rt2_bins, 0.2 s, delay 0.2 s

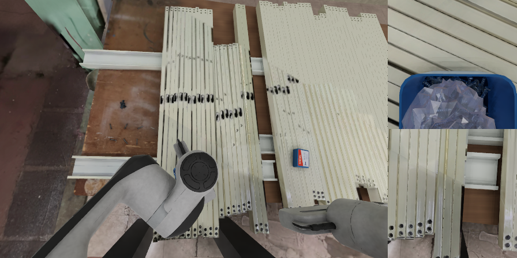R 324 -302 306, -1 2 -100, 3 -100 -2, 78. L 433 -5 174, 1 0 -100, -92 -39 -1, 49. Camera 427 31 741, 27 -10 -96, -3 -100 9

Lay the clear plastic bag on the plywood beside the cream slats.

0 128 128 128 128 128 128 0 143 137 137 128 128 124 108
